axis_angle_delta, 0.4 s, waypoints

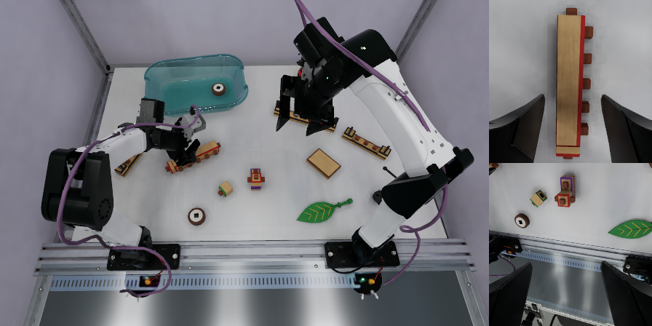R 240 -98 297, 22 29 -93, -1 -95 -30, 73. L 318 193 59, 34 -58 -74, -86 -50 0, 62. Camera -165 17 872, 48 0 -88, -1 -100 -1

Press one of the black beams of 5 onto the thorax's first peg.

right position: -0.1 0.0 0.0; rotation: -0.59 0.81 -0.06 0.2; gripper: 7.4
left position: 0.4 -0.9 0.7; rotation: -0.78 -0.47 -0.42 2.6; gripper: 6.3
